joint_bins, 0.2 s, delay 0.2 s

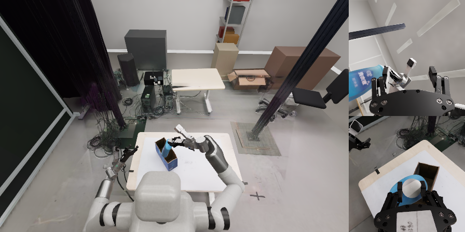R joints 49 38 -32 -114 72 67 3, 453 -12 388, 42 75 -51, 84 -54 -10, 31. L joints 6 36 0 -86 -114 51 -51, 428 260 339, 56 -61 57, -38 42 82, 69. Camera -107 -44 1249, 68 1 -73, 3 -100 1

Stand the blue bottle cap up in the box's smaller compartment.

152 131 104 132 164 126 97 0 128 139 136 130 123 123 120 255
